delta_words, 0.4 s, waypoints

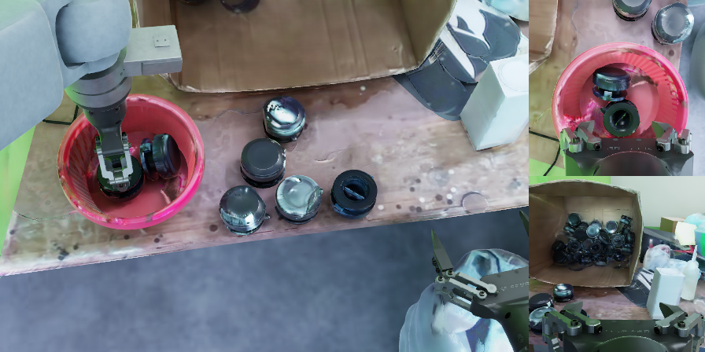R 241 816 329, -21 28 94, 98 0 22, 103. L -188 891 442, -5 100 -2, 21 -1 -98, 81. Camera 967, 0 90 43, 100 0 0

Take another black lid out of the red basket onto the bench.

L left 6 down 38 tipaway 1 ccw 13 tipright 2 open 1
